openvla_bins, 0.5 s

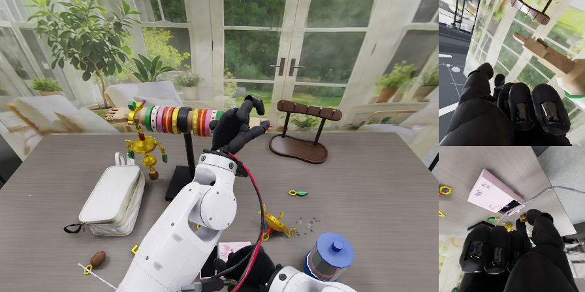R 17 299 517, -47 74 48, 31 65 -69, 16, tips -14 -141 202, -3 -155 195, -10 -117 108, 4 -115 106, 15 -113 97. L 106 -69 542, 95 -24 21, -30 -89 34, 14, tips -8 146 194, -1 154 180, -8 129 111, 4 125 96, 20 119 86. Camera 690, -1 -73 -68

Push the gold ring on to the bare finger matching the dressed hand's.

127 119 132 119 126 144 26 128 128 128 128 128 128 128 128 128 128 128 128 128 128 128 128 128 128 128 128 128 44 128 128 128 128 128 128 128 128 128 128 128 128 128 128 128
